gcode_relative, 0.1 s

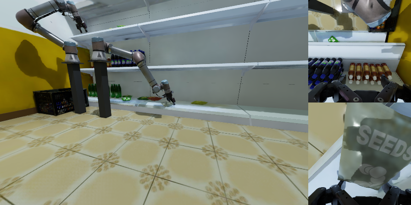R 386 -930 -955, 29 -28 -92, 68 73 0, 87. L 262 271 -36, 47 1 -88, 0 100 1, 87. Camera -991 -1208 -608, 91 35 -23, 36 -93 0

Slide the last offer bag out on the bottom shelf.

T1 G91 G1 X-3.5 Y-0.4 Z-0.5 A-0.1 B0.0 C-2.2 S87.2
T2 G91 G1 X0.0 Y0.0 Z0.0 A0.0 B0.0 C0.0 S87.6
